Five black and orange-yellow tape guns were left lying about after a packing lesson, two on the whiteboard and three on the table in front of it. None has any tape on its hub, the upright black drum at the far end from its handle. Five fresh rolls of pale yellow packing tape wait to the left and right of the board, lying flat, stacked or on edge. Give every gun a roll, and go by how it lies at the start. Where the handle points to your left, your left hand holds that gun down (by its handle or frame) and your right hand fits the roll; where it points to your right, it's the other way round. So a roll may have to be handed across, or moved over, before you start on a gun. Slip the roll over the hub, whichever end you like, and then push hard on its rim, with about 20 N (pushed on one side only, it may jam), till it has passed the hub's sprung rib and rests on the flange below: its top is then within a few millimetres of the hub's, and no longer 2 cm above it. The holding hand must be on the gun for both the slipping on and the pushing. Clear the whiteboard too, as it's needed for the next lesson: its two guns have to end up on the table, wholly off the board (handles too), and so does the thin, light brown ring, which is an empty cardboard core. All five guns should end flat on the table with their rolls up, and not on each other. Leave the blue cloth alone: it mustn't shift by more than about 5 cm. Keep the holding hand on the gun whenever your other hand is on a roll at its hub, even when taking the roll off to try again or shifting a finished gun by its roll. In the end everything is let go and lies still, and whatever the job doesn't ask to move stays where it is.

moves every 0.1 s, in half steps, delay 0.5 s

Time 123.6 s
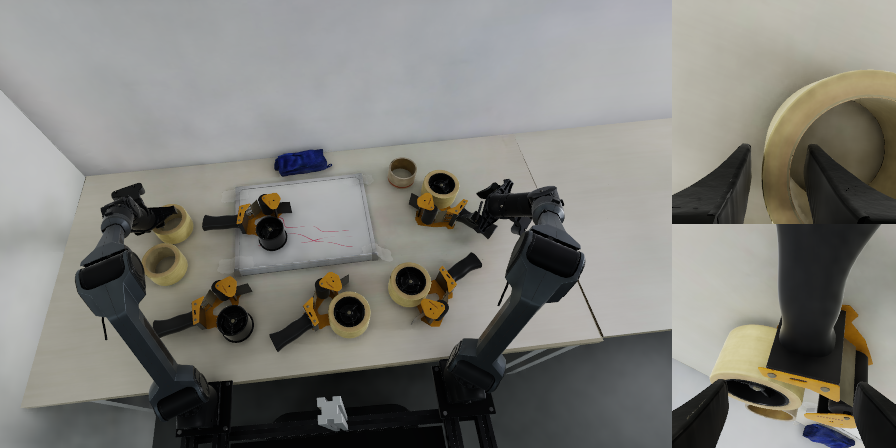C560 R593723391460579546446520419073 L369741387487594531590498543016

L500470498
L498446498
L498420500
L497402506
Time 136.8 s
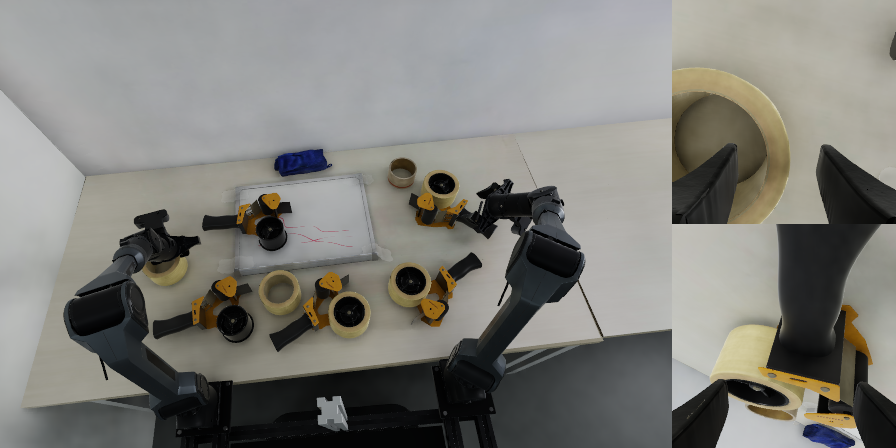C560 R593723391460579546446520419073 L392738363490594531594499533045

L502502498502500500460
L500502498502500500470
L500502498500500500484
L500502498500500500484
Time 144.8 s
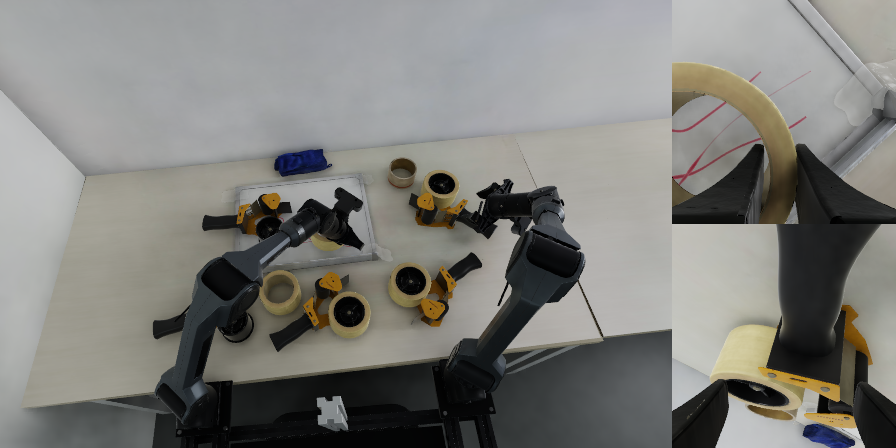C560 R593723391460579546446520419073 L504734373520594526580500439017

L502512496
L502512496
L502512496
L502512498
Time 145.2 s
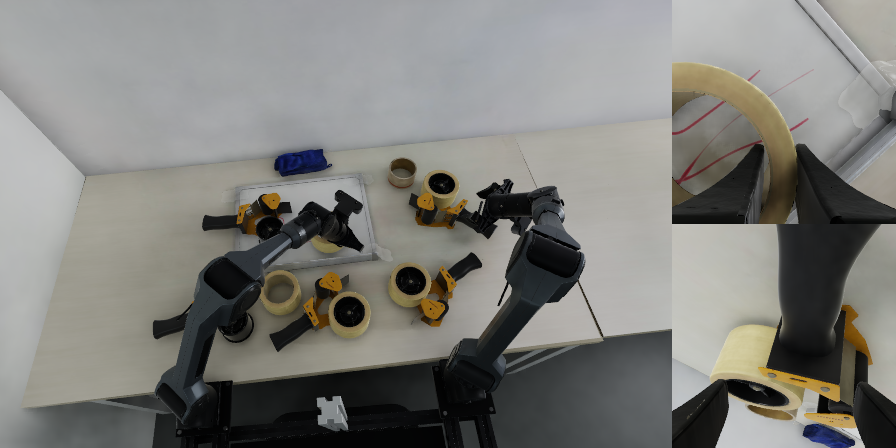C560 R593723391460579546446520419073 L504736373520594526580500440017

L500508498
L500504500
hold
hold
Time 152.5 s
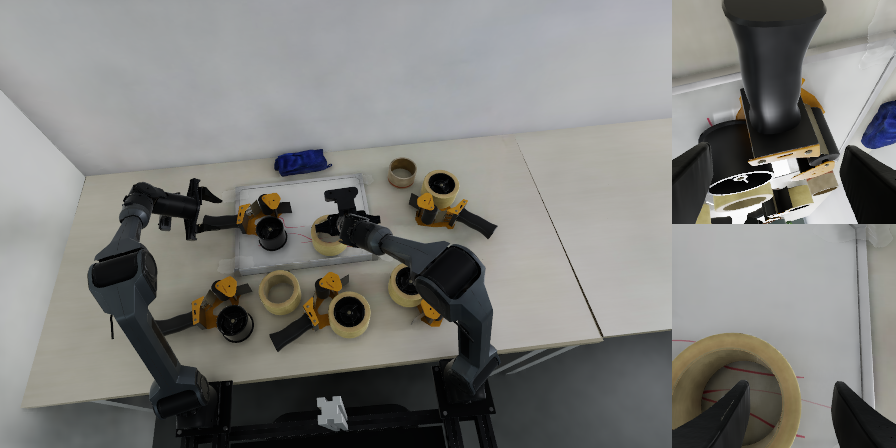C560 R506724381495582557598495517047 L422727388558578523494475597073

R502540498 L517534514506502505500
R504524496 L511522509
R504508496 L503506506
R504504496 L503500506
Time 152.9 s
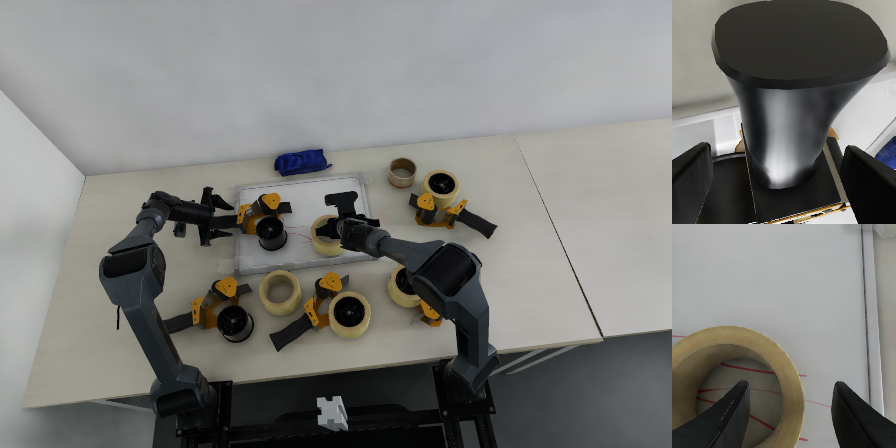C560 R507729382495582557598495517047 L426738390557579523494476597073

R504504496498502500460 L503500506504502502460
R504504496498502500460 L503500506504502502460
R504504498498502500468 L502500504504502502460
R504502498498502500484 L502502498500504502460
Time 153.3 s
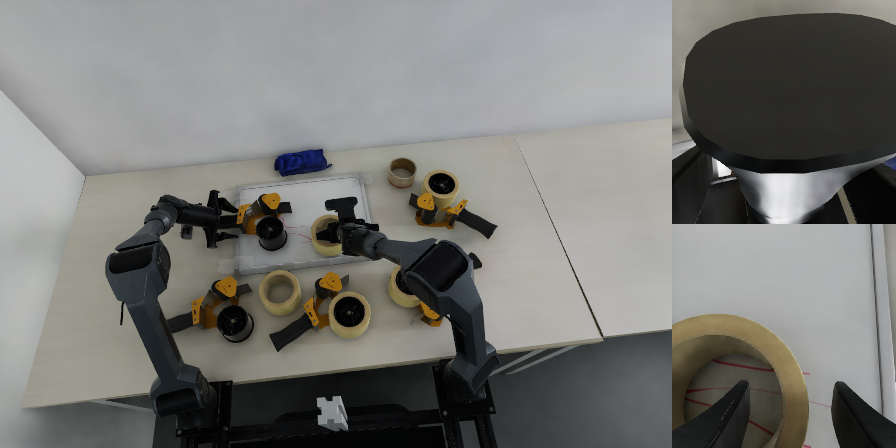C560 R507734382494582557598495517047 L428742391557579524494475597073

R504502498498502500484 L502502498500504502460
R502504498498502500484 L502502498500502500460
R502488498 L502500498
R502472498 L502496498
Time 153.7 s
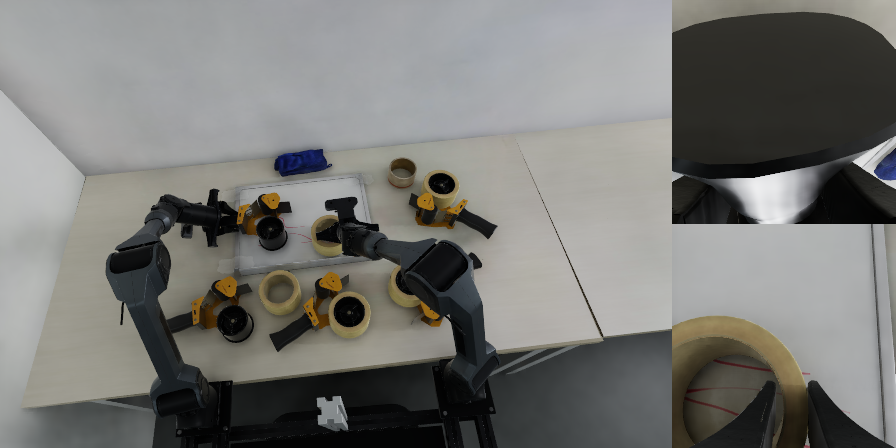C560 R507734382494582557598495517017 L428742392556579525494474596046

R500448500 L502496498
R500424504 L502496498
R495408509506498503490 L502496498
R490402513508498505490 L502496498
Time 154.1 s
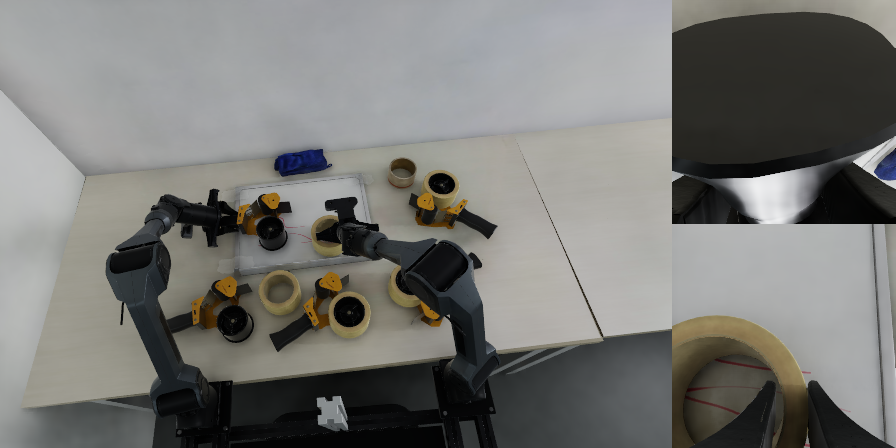C560 R506734381494582557598495517017 L428742392556579525494474596046

R488410515509498505490
R490422513508498505490
R490436513508498505490
R490442513508500505490
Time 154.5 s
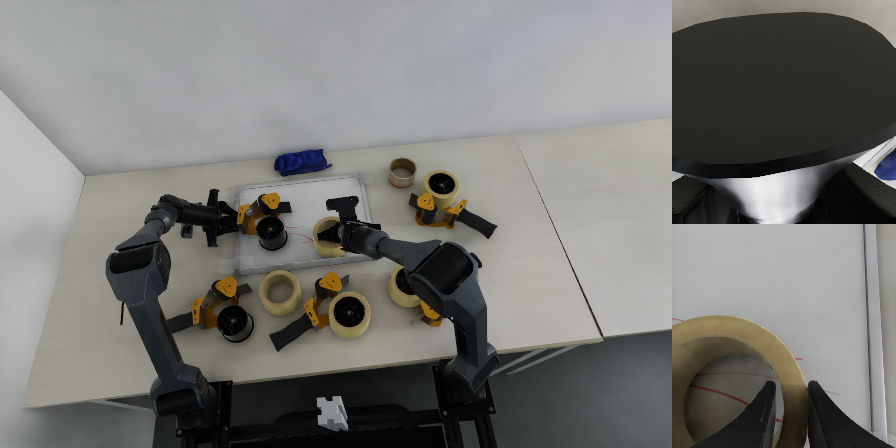C560 R508729379498585553599493516017 L428742392556579525494474596046

R490444513509500505490
R490444513509500507490
R490444513509498507490
R488444515509498507490
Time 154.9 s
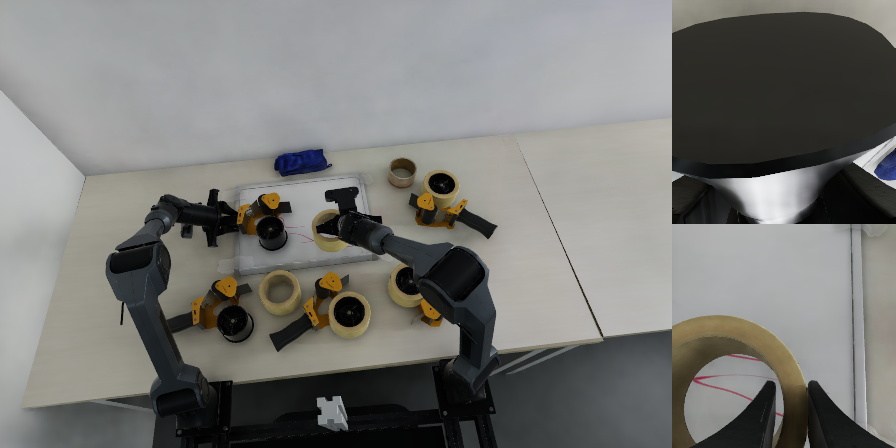C560 R508721379497585553598493516017 L428742392556579525494474596046

R490442515509498505490
R490446515509498505490
R490452513509498507490
R490458513509498507490
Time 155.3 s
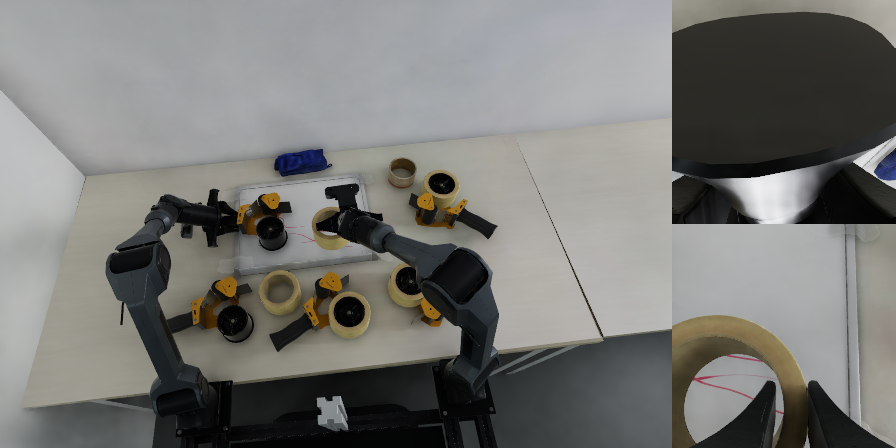C560 R508718379497585553598493516017 L428742392556579525494474596046

R490460513509500507490
R490462513509500507490
R490462513507500507490
R492468513508498505490
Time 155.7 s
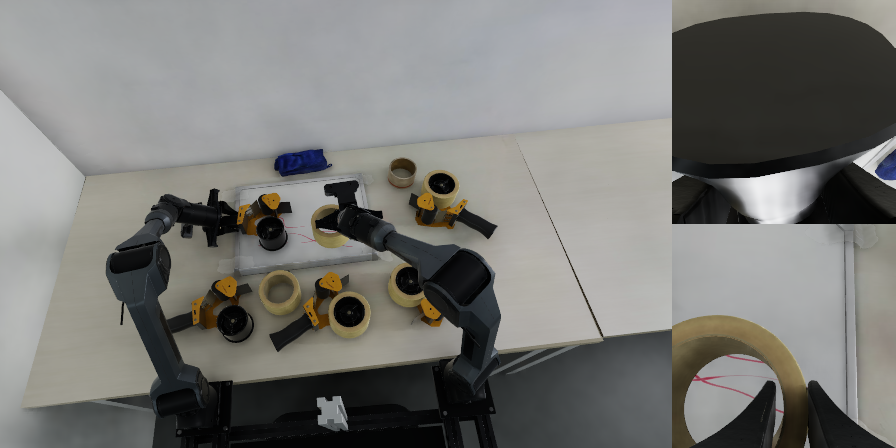C560 R508716379497585553598493516017 L428742392556579525494474596046

R495478509
R500492504
hold
hold
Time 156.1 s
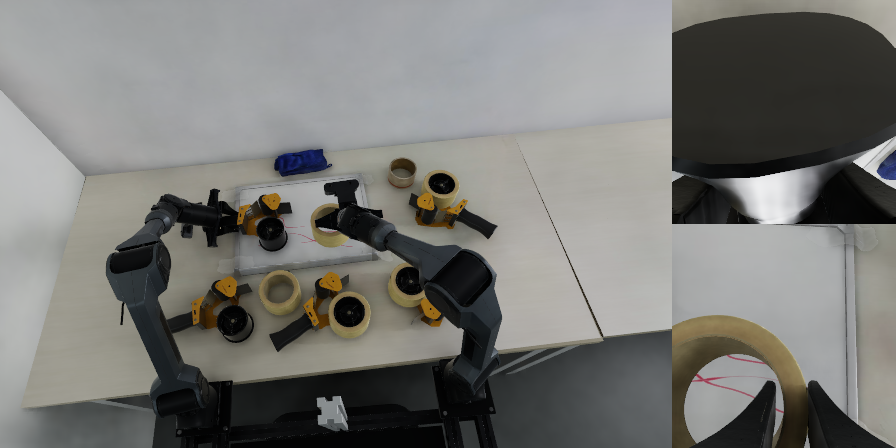C560 R507713380496584555598494516017 L428742392556579525495474596046

hold
hold
R498498504
R483498510500494498490
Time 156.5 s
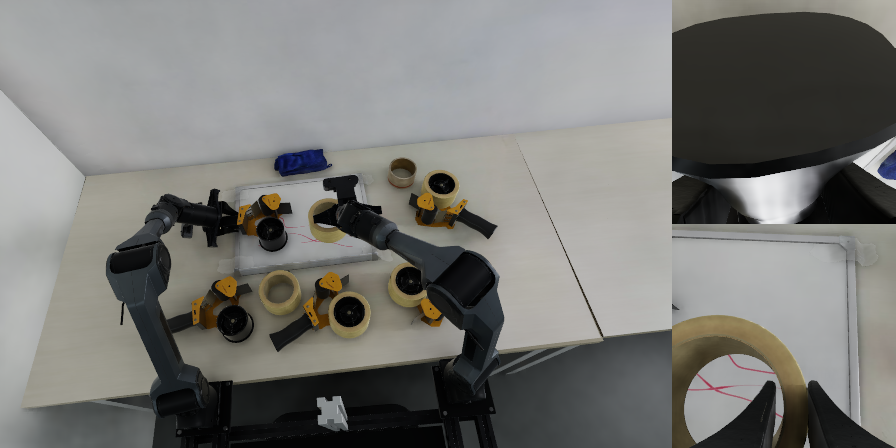C560 R507711381495583556599495516017 L429742392556579524495474596046

R464496516498488498490
R443498522496482496490
R427506520492476495490
R411508518491468495490
R400510515491462495490
R388510510492456497490
R385510505494454499490
R385508499494452499490
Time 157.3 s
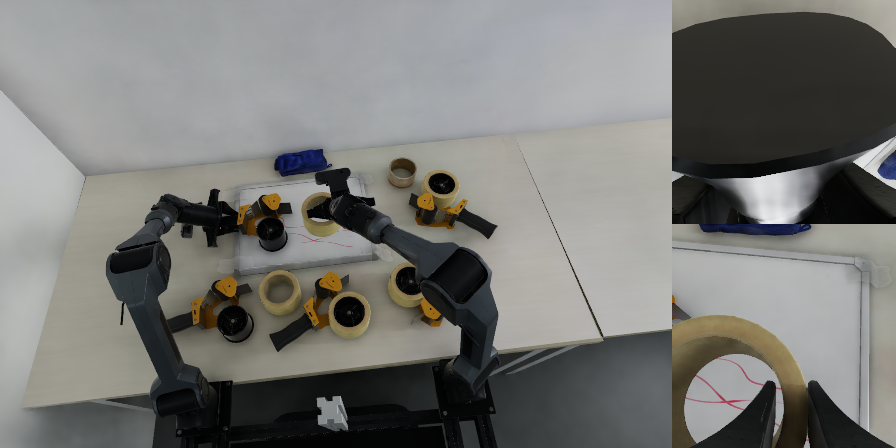C560 R499708386491582556597494525017 L429742392556579524495474596046

R390508494496452502490
R401508487498454502490
R413508484498460504490
R432508482498468504490
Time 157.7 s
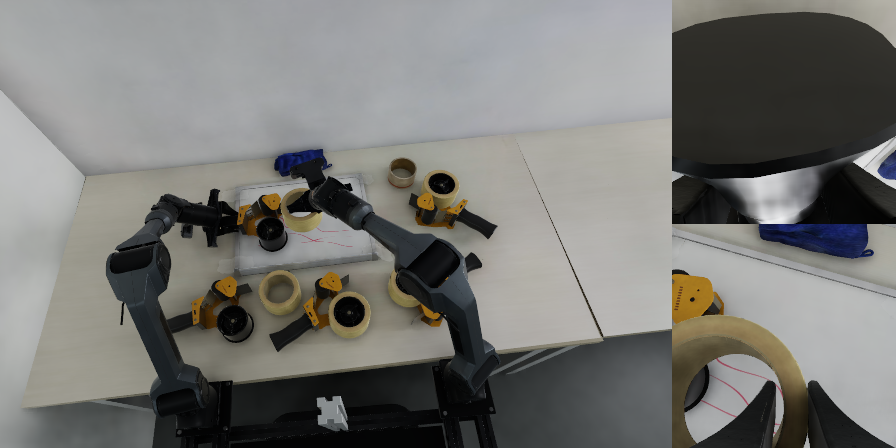C560 R483708391480584551589494546017 L429742392556579524495474596046

R452508483498478504490
R470508485498486502490
R481506486498494502490
R487506489
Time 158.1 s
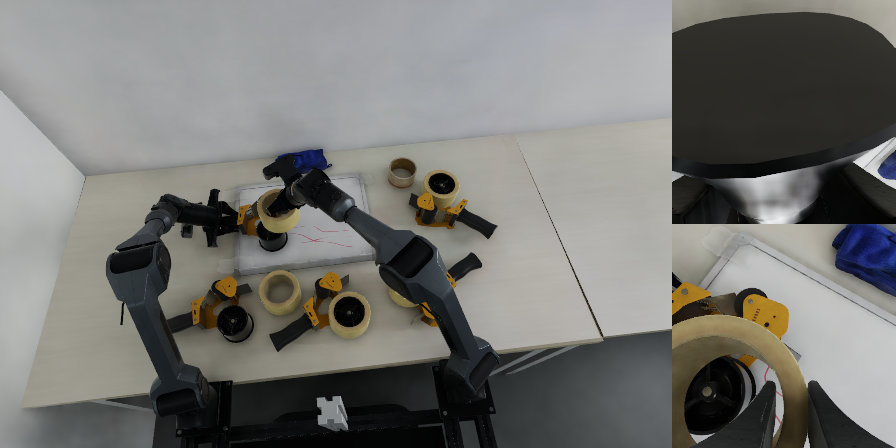C560 R468708392467583544574494567017 L429742392556579524495474596046

R487506489
R487506489
R487506489
R491506491
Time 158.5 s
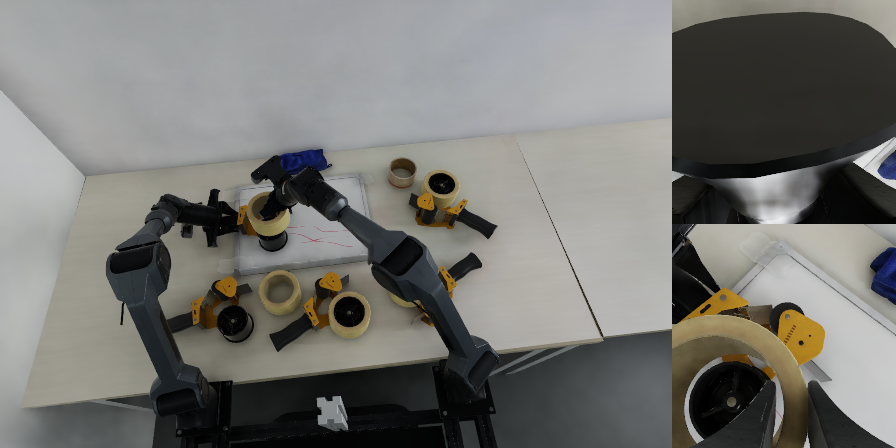C560 R463708391463583542568494573017 L429742392556579524495474596046

R493504493
R496502496
hold
hold
hold
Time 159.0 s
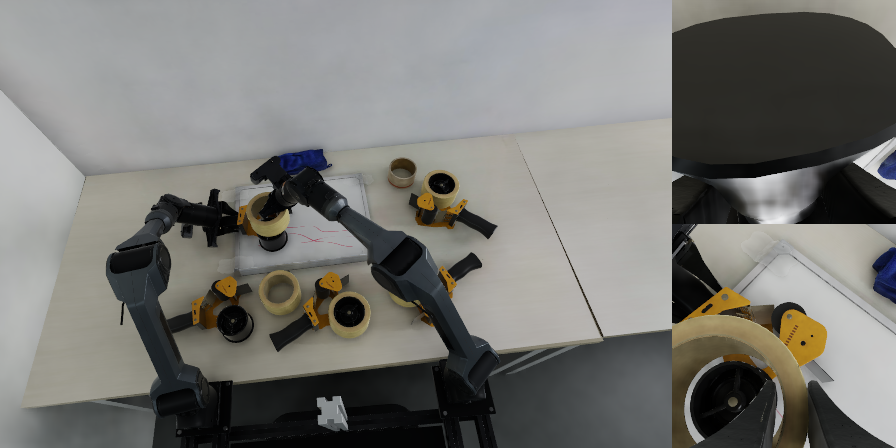C560 R462709391462583541568495574017 L429742392556579524495474596046

R502510496
R503520490
R503524488
R503518488
R501512494
R500510498
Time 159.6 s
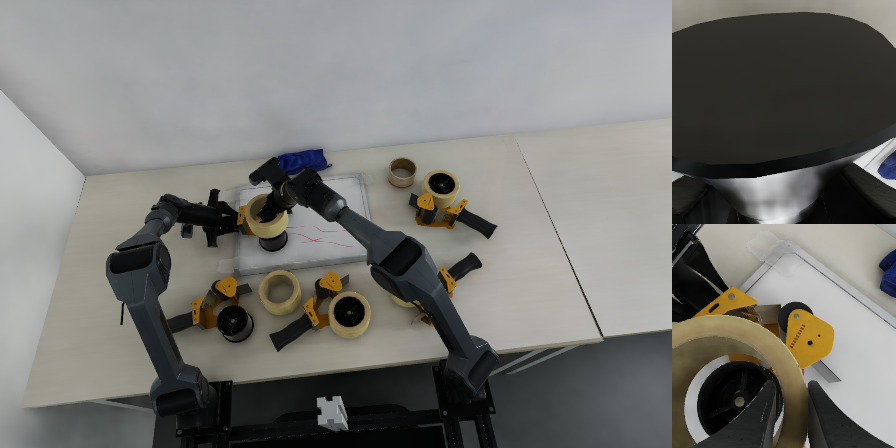C560 R462710390462583540568495574017 L429742392556579524495474596046

R498510502
R498512504
R495514506502500500506
R495520506
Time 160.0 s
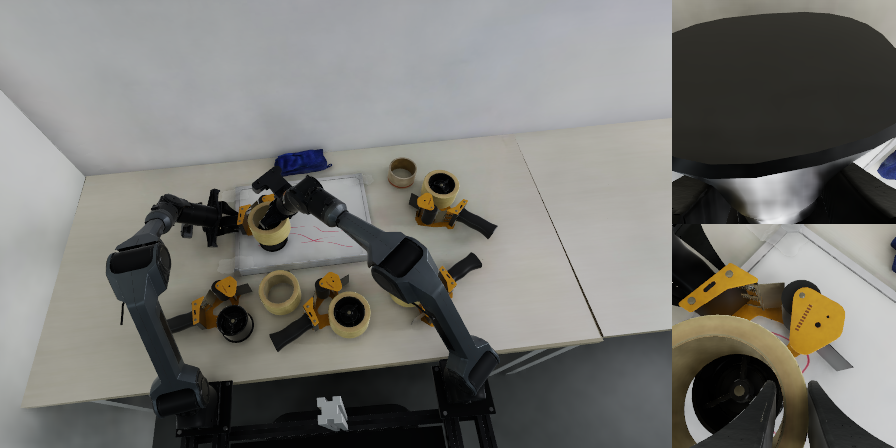C560 R463716388463584539568496574017 L429742392556579524495474596046

R495536506
R497550506
R498560504
R500562502
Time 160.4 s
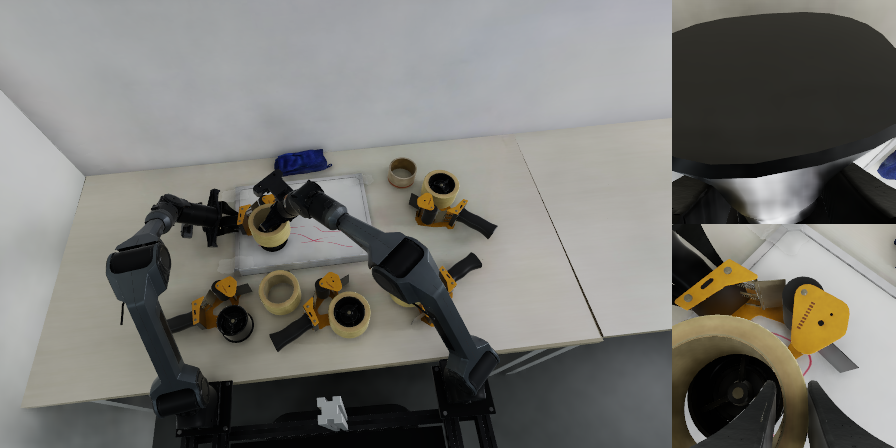C560 R462718388461583540568496573017 L429742392556579524495474596046

R500540502
R498522500
R498516500500498500519
R500514500500498500519
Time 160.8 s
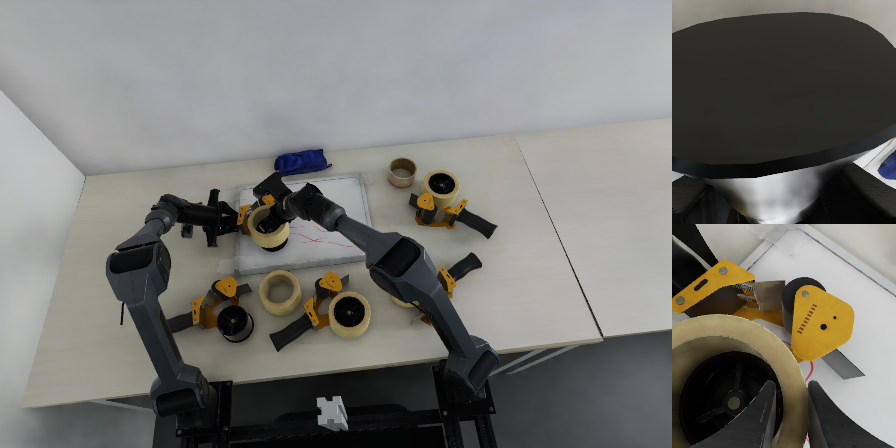C560 R462724389462583540568496573017 L429742392556579524495474596046

R502516498500498498512
R507522495
R507520495499498494500
R506516497
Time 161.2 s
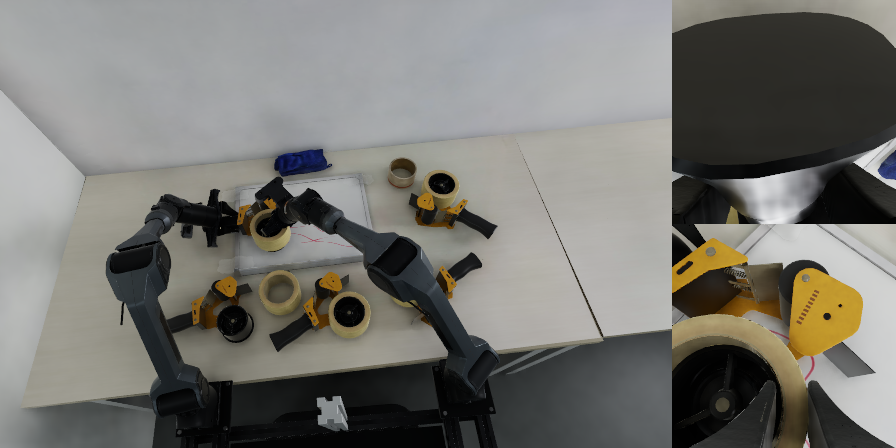C560 R461726389461583540568496573024 L429742392557579524495474596046

R504510498
R501482494500498498525
R497456490500498498525
R487444470495494493536
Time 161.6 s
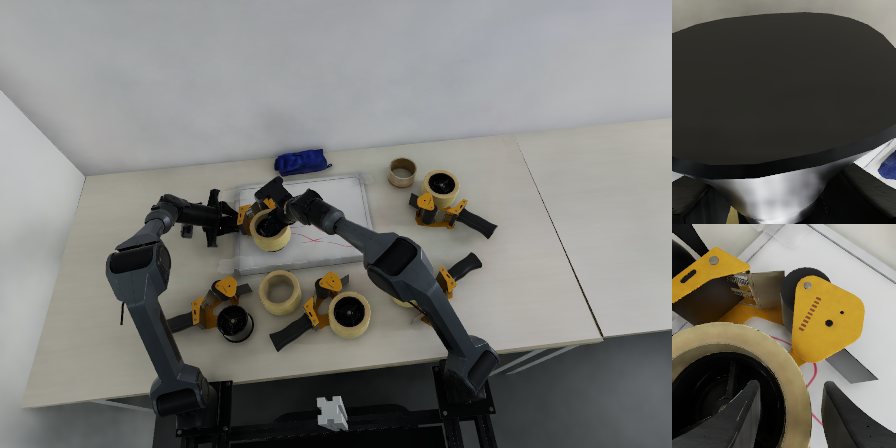C560 R461727389460582541568497573035 L429742392557579524495474596046

R477434457491492489524
R476448459491492489512
R485470468491494491500
R494496479491496491500
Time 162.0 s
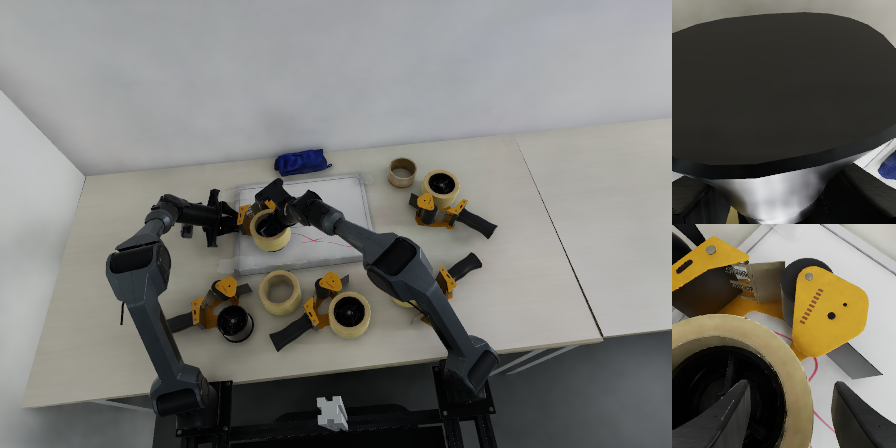C560 R461728388462584539568497573059 L429742392557579524495474596046

R498506484491498491500
R496502483493496493500
R496498485495496493500
R495494489
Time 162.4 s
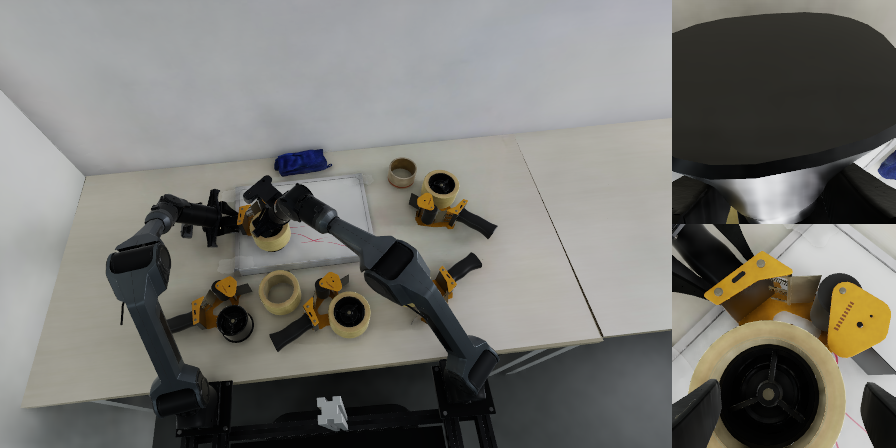C560 R456718382463587534563496577082 L429742392557579524495474596046

R497494492
R498494496
R500494498
R500494498
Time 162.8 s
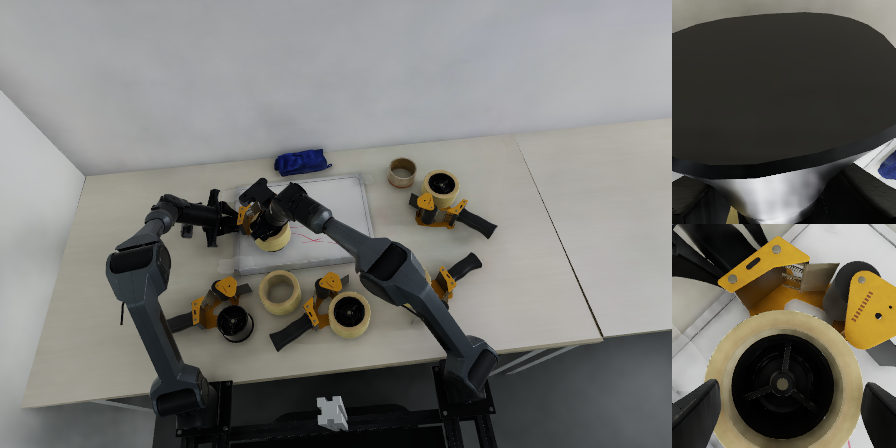C560 R456720380467589530562496578082 L429742392557579524495474596046

R500494498
R500494500
R500494500
hold
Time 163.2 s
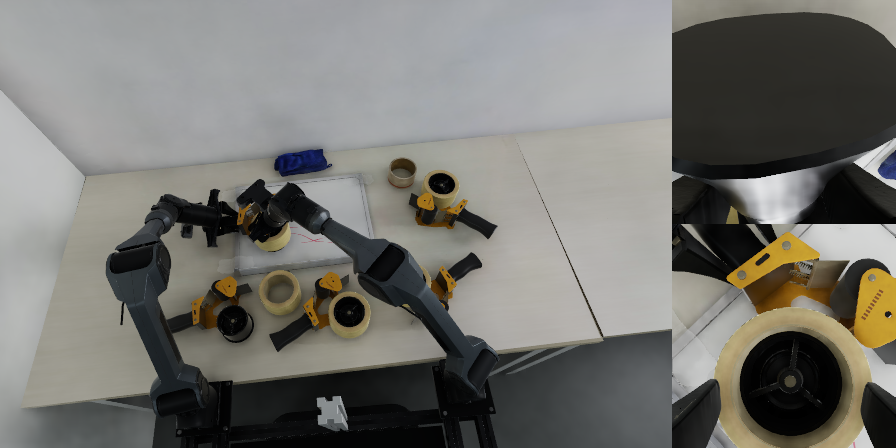C560 R456720379468590529562496579082 L429742392557579524495474596046

hold
hold
R500508498
R502518498
R504526498
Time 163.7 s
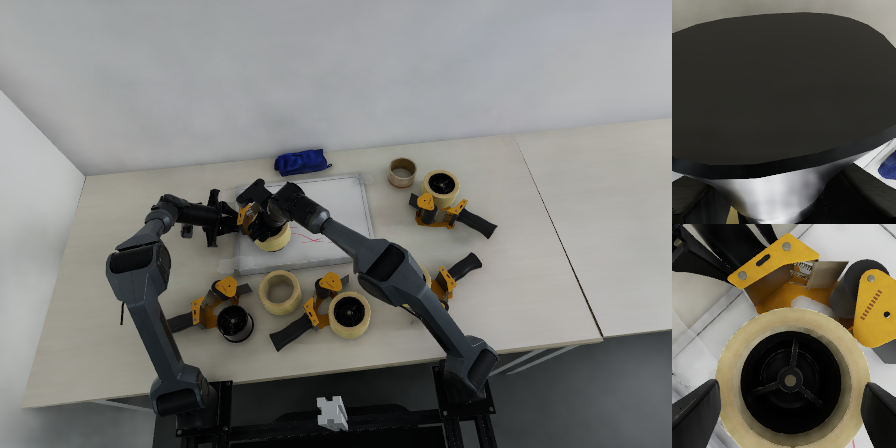C560 R456719379468590529562496579082 L429742392557579524495474596046

R500526500
R498522502
R498524502
R500530500
R502534498
R504536496
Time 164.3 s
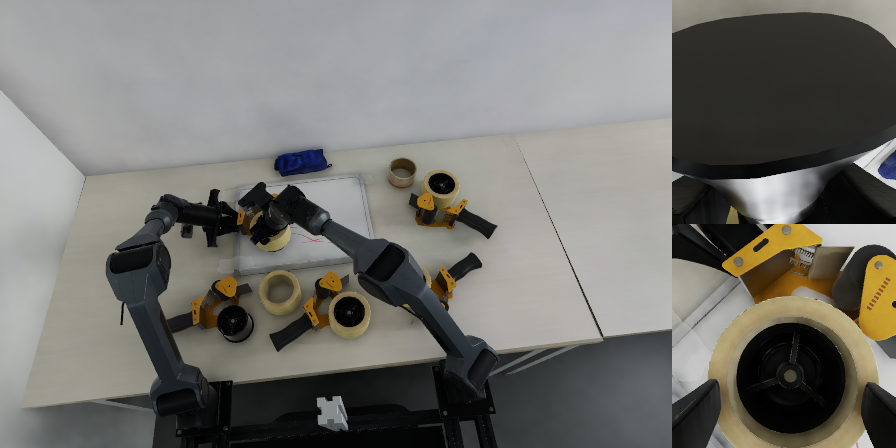C560 R457723379469591529561496579082 L429742392557579524495474596046

R506540497
R507544495494502495500
R509548493494502495500
R509548493494502495500
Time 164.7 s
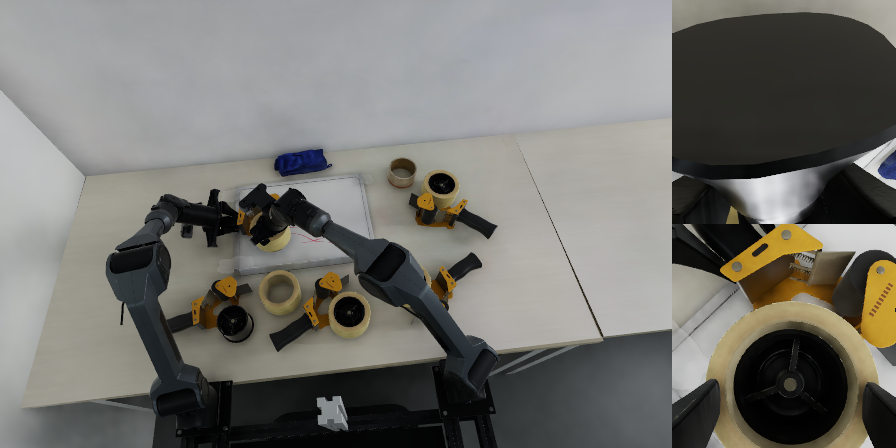C560 R456724380466589531561496579082 L429742392557579524495474596046

R511548493494502495500
R513546489493500493500
R513546489491500493500
R513546487491502491500
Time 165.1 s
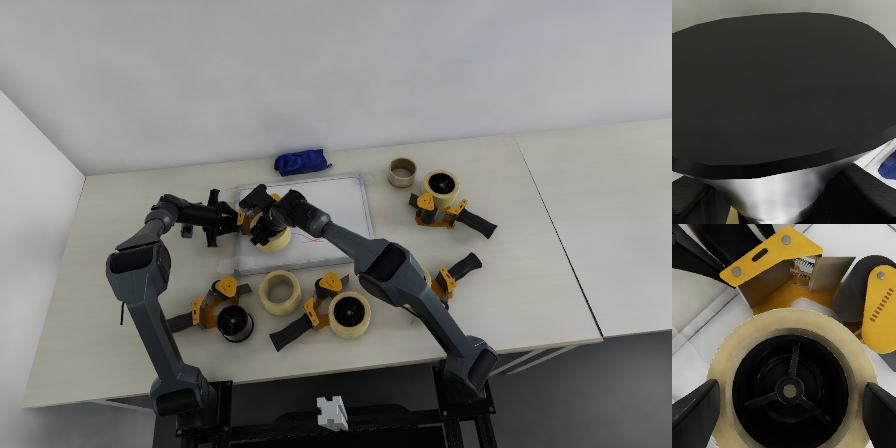C560 R455725380465588532561496579082 L429742392557579524495474596046

R511546487491502491500
R511542489491502493500
R513540491493502493500
R513534491493500493500
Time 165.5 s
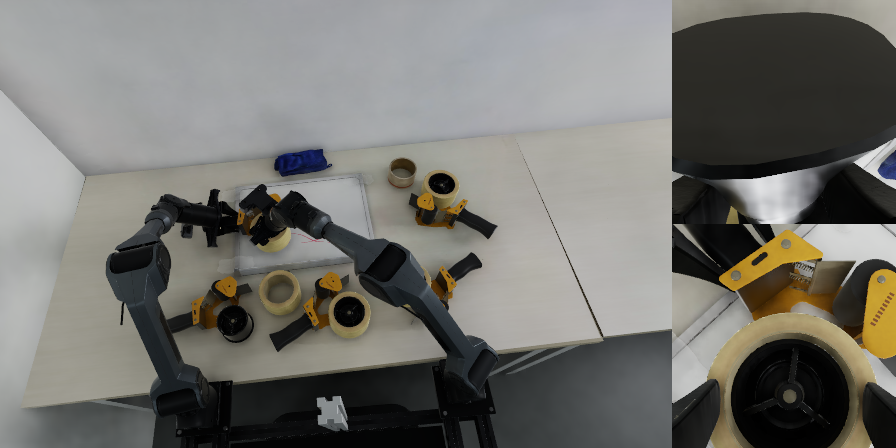C560 R455725381464587533561496579082 L429742392557579524495474596046

R507520495496500496500
R504512496
R504512496
R504512496
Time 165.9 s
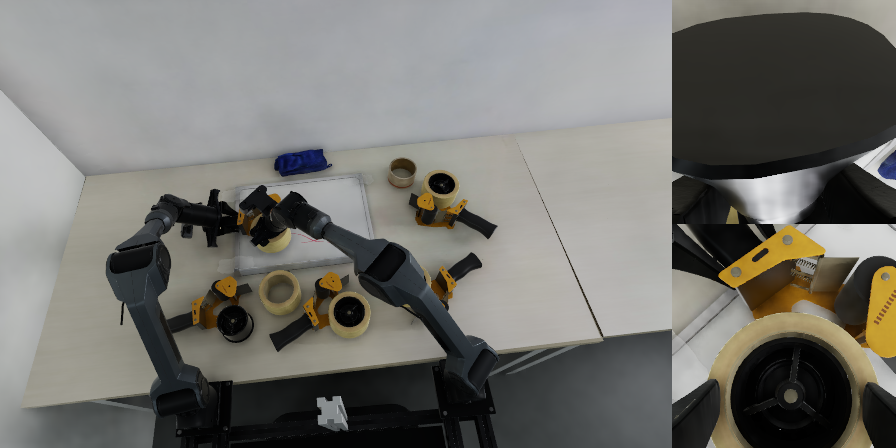C560 R455728380465588531561496579082 L429742392557579524495474596046

R504512496
R506512497
R506514497
R506512497
R506514497
R506514497
R506512497
R506484497
R505454494
R505436474498496498464
R503420454502492500464
R497414453505492507477
R488420444511490511495 L500486500
R485430438512488515500 L500472502
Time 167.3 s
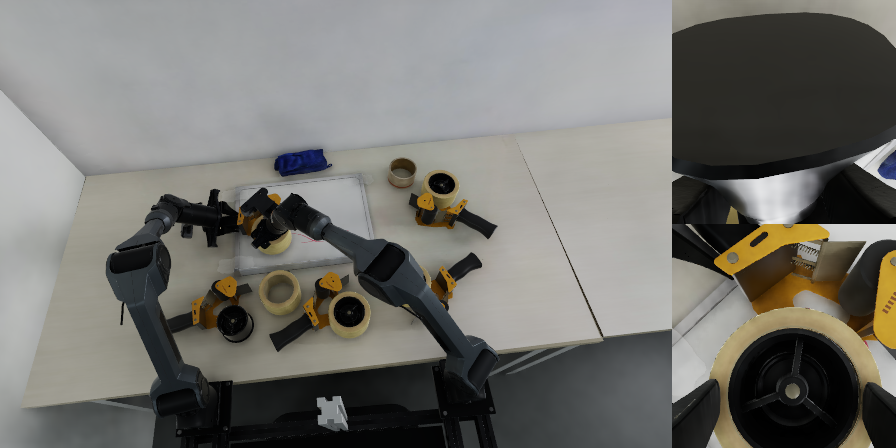C560 R456728379467590530561497579082 L429742392557579524495474596046

R483440434514486518500 L500458502
R479440457514488520500 L500458500
R477440457516488522500 L502436502
R475440451516486522500 L504414504
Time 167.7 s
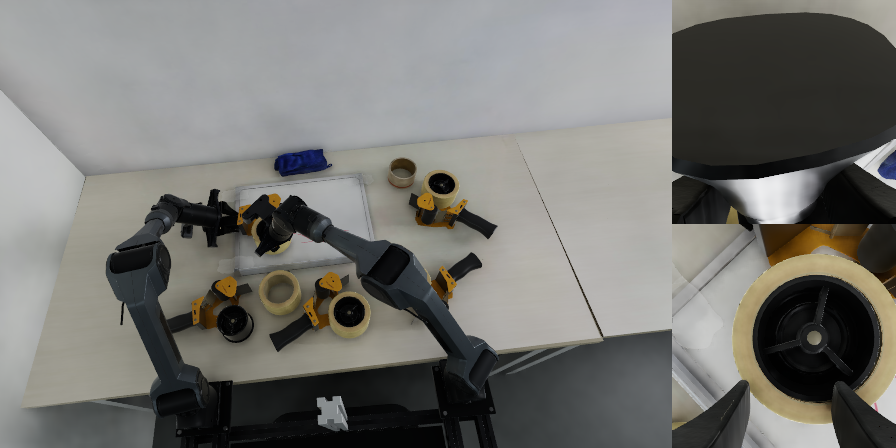C560 R460727369473594523558497581047 L429742392557579524495474596046

R476444441516484522500 L503396508
R473440457514486520500 L505406511506498497490
R473442455514486522500 L505416511506498497490
R473442453514486522500 L505426507
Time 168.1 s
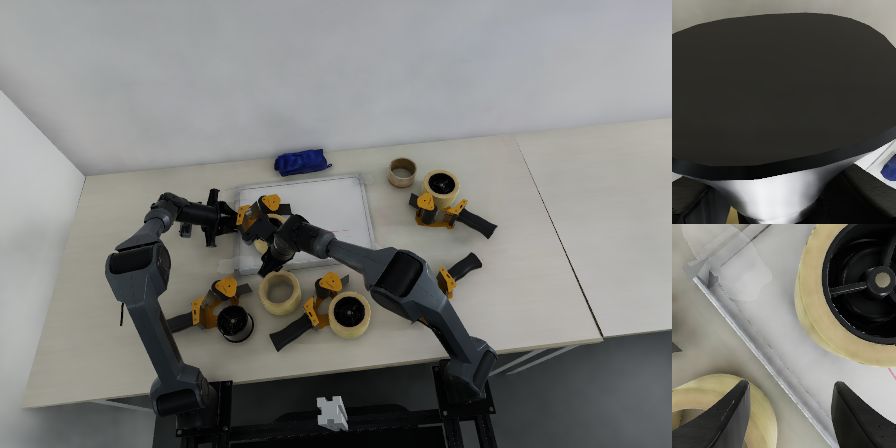C560 R462728356472594521553498585047 L428741391555580522497476597046

R475444453514486522500 L505428507
R471444456512486521500 L507430507504498496490
R470440477512490521500 L507438509504498496490
R470440485512492521500 L507450509504498496490
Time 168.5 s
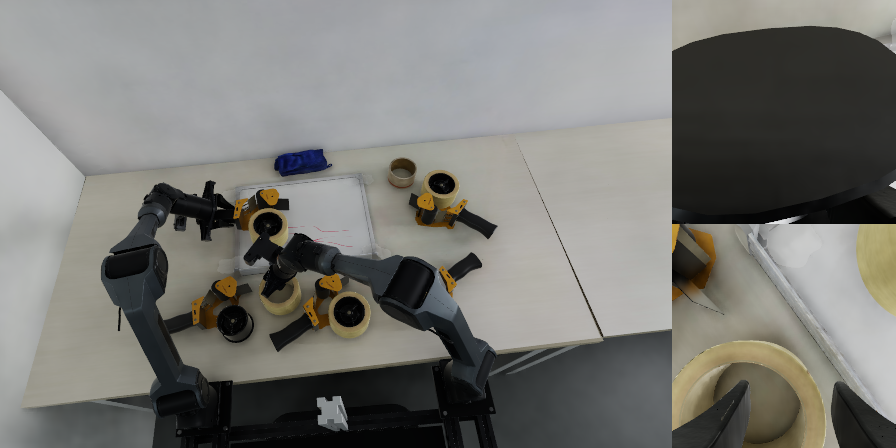C560 R463730345469593519547497588047 L428730391555580522497475597046

R469440488512492521500 L505460509506498497490
R469440490512492519500 L505464509506498497490
R467440492512492519500 L505464509506498497490
R468440494512494519500 L505464509506498497490
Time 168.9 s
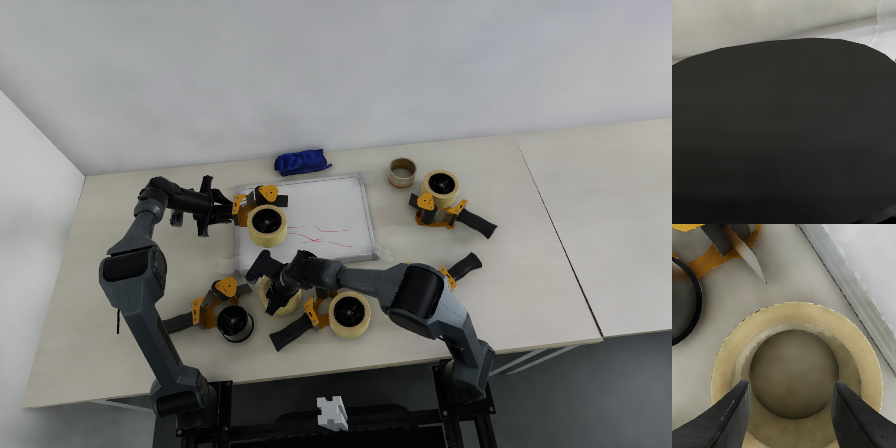C560 R464731335467593517541498591047 L428725391555581521497476597046

R468440496510494521500 L503468508506498497490
R468440498510494521500 L503476506504498496490
R468440498510494521500 L504488504
R466438502510496521500 L502496502
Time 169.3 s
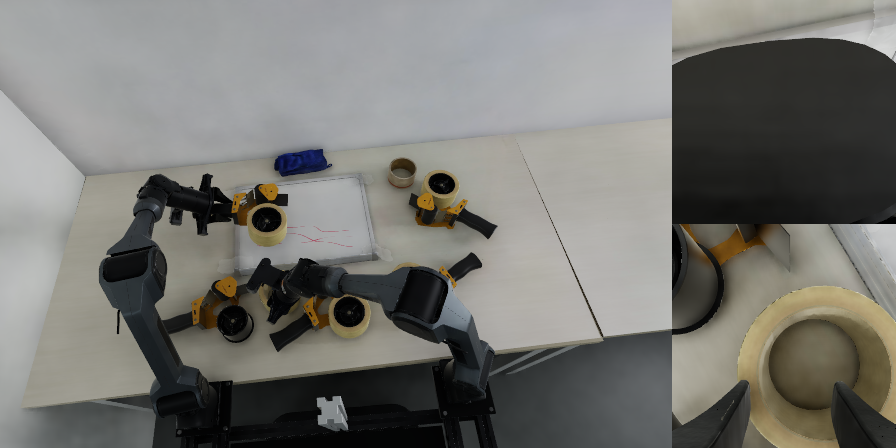C560 R465731331466593516538498592047 L428724391555581521497476597046

R467438508510496519500
R466438512510498519500
R466438514512498519500
R466438512510498519500
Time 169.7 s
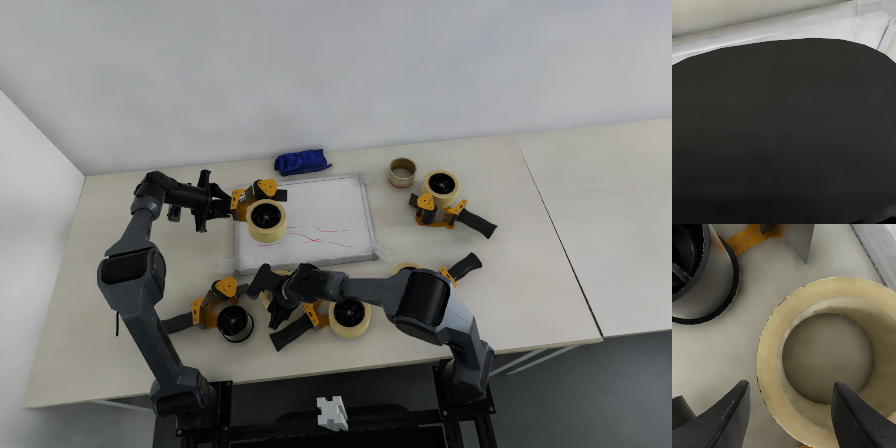C560 R465732329465592516536498593047 L428720392555580523497474596046

R466438514510498519500
R470446513510498517500
R479464510507500513500
R487482507503500506500
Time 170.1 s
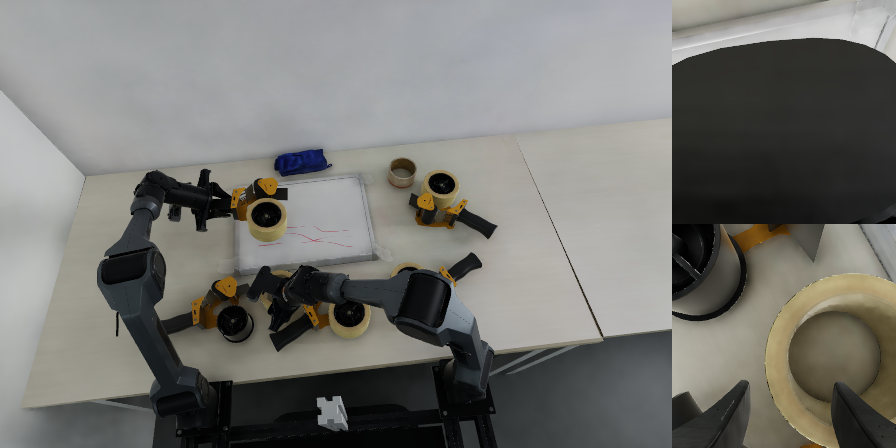C560 R465732328465592515535498594047 L428720392556579524496474596046

R496494504
hold
hold
hold
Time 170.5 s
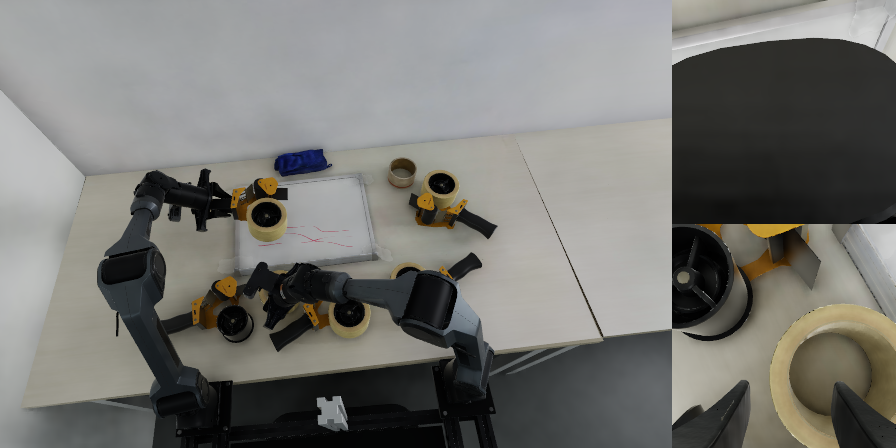C560 R461725329458589519535497594047 L428720392556579524496474596046

hold
hold
hold
hold
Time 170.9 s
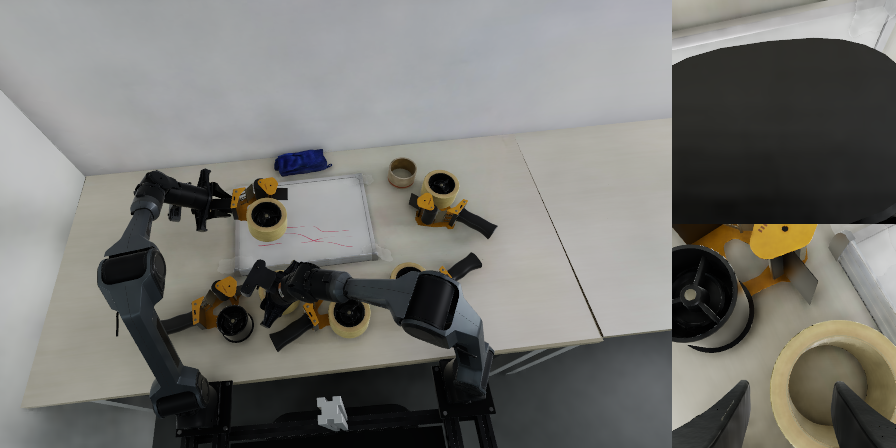C560 R460724329457588519535497594047 L428720392556579524496474596046

L474504497500492500490
L447506492500484500490
L423508487500476500490
L409510488502474502490
L407508490502474502490
L409508488502474502490
L411508486502474502490
L413508486502474502490
L441506491502482502490
L441506491502482502490
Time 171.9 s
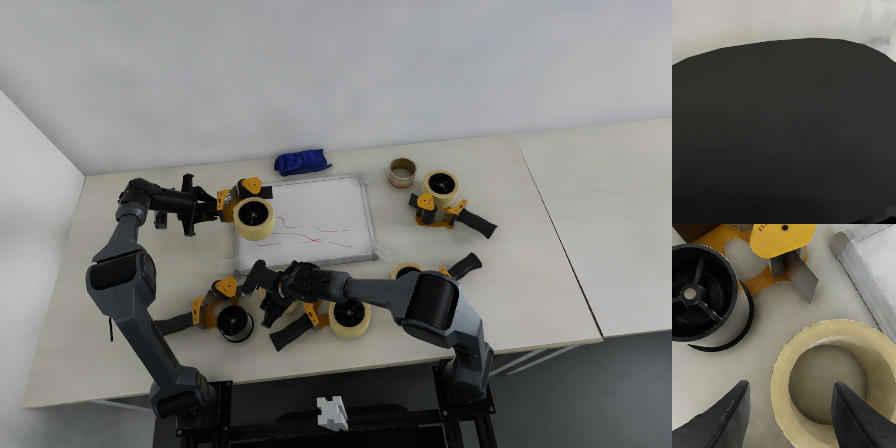C560 R461724329457588519535497594047 L414721390553579531482475595046

L433506488502480502490
L421508487500476502490
L441508489500482502490
L437514491500480502490
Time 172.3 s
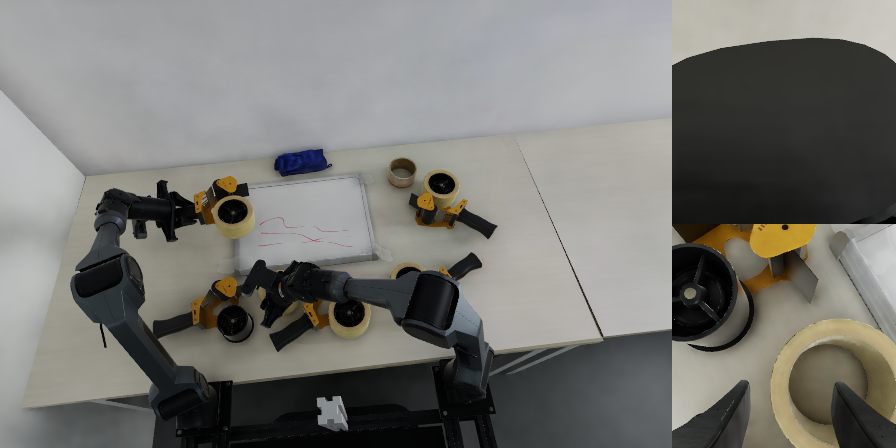C560 R461724329457588519535497594047 L400723389547579538468475591046

L431520490500480502490
L427524490500478500490
L441548491500482500490
L456562495500488502490
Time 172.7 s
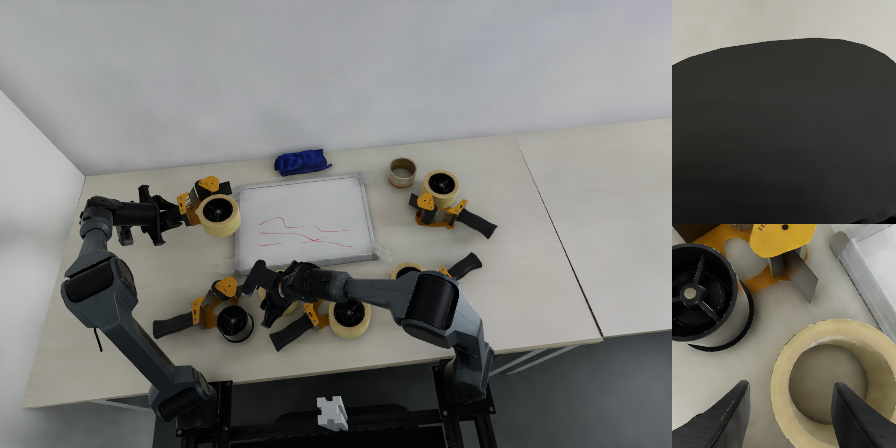C560 R461724329457588519535497594047 L389723387543579544459474587046

L474564497500494502490
L493564493
L497556492
L495548491
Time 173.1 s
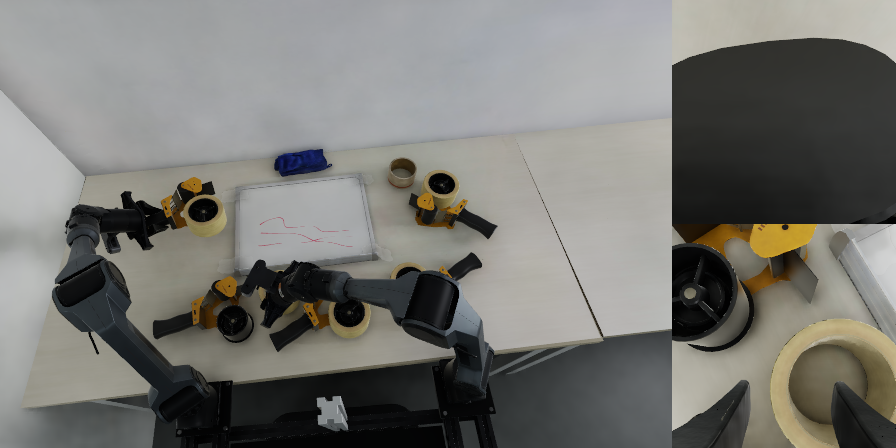C560 R461724329457588519535497594047 L379726385538579548450474582046

L497534494
L495530491
L497528492
L497530492
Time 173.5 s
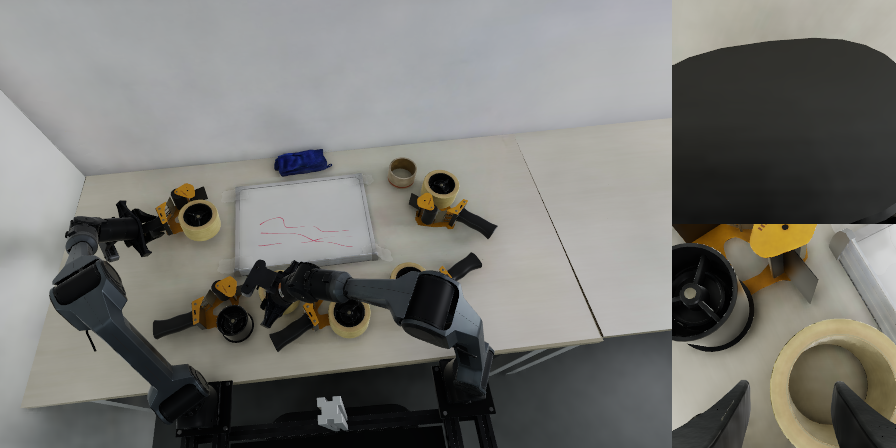C560 R461724329457588519535497594047 L376735385537579549448473581046

L497532490
L499532490
L499530488
L499526490
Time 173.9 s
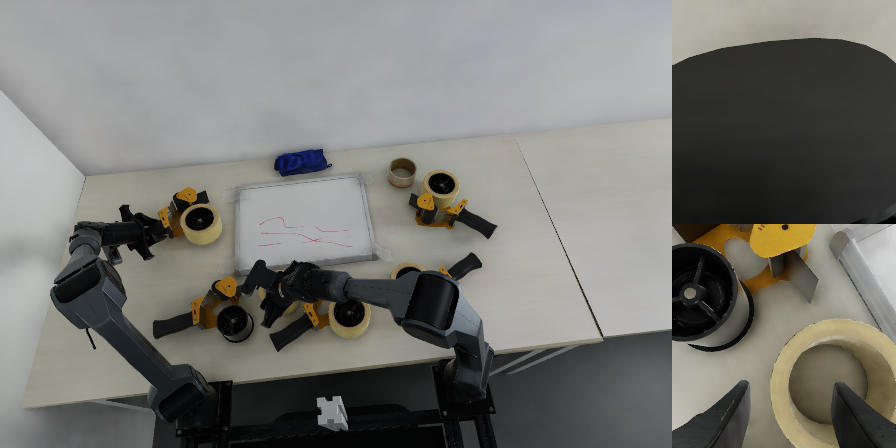C560 R461724329457588519535497594047 L375738385537578550448473581046

L499524490
L501524490496504504490
L501522490496504504490
L501522490496504504490
